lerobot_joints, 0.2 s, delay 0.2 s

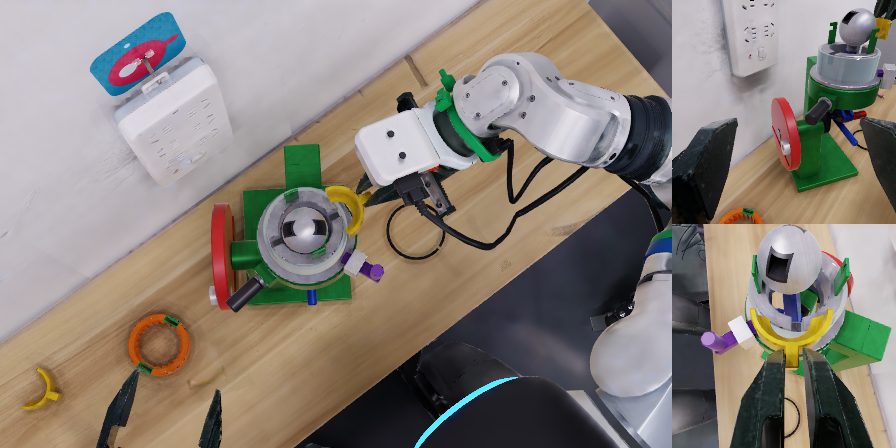R joints -58 -66 23 -21 40 55 60, 265 -83 273, 11 70 -70, 99 -17 -1, 7. L joints 21 79 -13 -11 -64 -40 -32, 226 167 244, 62 -78 -5, -78 -62 0, 70. Camera 127 59 1050, 17 -12 -98, -60 -80 0
{"right_j1.pos": -57.7, "right_j2.pos": -66.1, "right_j3.pos": 22.7, "right_j4.pos": -20.7, "right_j5.pos": 40.4, "right_j6.pos": 55.1, "right_j7.pos": 60.2, "right_grip.pos": 9, "left_j1.pos": 21.4, "left_j2.pos": 79.4, "left_j3.pos": -13.4, "left_j4.pos": -11.3, "left_j5.pos": -63.8, "left_j6.pos": -40.5, "left_j7.pos": -32.5, "left_grip.pos": 87}

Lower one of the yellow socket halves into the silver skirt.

{"right_j1.pos": -57.2, "right_j2.pos": -61.5, "right_j3.pos": 22.9, "right_j4.pos": -22.4, "right_j5.pos": 40.6, "right_j6.pos": 58.4, "right_j7.pos": 54.2, "right_grip.pos": 0, "left_j1.pos": 21.4, "left_j2.pos": 79.4, "left_j3.pos": -13.4, "left_j4.pos": -11.3, "left_j5.pos": -63.8, "left_j6.pos": -40.5, "left_j7.pos": -32.5, "left_grip.pos": 88}
